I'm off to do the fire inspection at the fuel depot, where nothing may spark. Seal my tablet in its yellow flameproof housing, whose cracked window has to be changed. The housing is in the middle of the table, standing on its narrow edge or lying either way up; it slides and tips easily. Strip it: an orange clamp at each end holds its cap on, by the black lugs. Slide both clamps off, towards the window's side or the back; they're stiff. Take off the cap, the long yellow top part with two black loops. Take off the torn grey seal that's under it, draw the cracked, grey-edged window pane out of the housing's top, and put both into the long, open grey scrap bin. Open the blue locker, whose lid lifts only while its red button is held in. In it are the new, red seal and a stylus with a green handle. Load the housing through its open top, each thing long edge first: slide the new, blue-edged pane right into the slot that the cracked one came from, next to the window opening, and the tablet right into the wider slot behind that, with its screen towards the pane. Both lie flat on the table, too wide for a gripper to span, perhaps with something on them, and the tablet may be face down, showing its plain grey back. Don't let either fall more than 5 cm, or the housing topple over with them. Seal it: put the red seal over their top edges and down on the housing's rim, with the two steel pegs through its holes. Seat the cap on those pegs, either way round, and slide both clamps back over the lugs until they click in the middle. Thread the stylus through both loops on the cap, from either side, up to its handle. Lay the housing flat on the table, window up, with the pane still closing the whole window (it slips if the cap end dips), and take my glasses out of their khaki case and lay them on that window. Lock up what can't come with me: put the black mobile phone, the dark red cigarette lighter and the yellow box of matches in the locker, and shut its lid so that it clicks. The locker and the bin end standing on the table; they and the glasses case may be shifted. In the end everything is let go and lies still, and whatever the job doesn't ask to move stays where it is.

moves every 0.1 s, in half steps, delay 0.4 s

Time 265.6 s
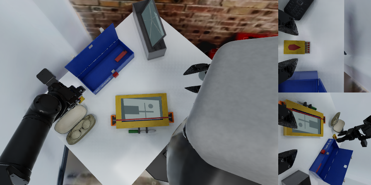C579 R539670296417555497496500600051e660581280 L418713289482597518570500571057e431598211

L500504503501498501460
L500500503501498501460
L504500501500500500460
L501500501500500500465
L501500501500500500466
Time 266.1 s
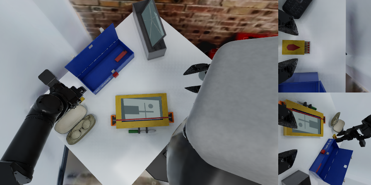C579 R539670296417555497496500600051e660581280 L418715289482597518570500572052e432599212

L501500501500500500465
hold
hold
hold
hold
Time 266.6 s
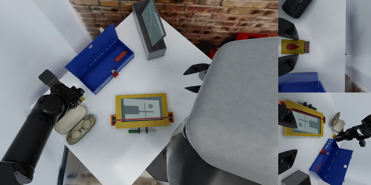C579 R539670296417555497496500600051e660581280 L418715289481597518569500572035e432598211

L500454500
L500410500
L503394508501510499490
L517406508501522496490
L526428507501530496490
L532446510503534494490
L534456507500534494490
L534456507500534494490
L537456510501536496490
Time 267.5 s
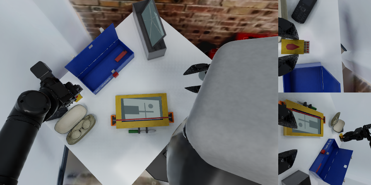C579 R539670296417555497496500600051e660581280 L422696289486597519577499564035e430589207

L536458511501536496490
L538464515500536494490
L535470518501536496490
L531476523501536499490
L532482527501536499490
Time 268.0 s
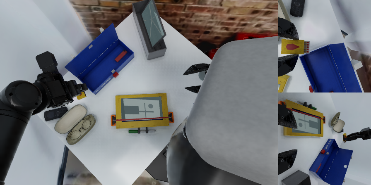C579 R539670296417555497496500600051e660581280 L432686290498598521593494536035e430582209

L533488535501536499490
L529494537501536499490
L530502541503536500490
L530510544503534503490
L531520550503534503490
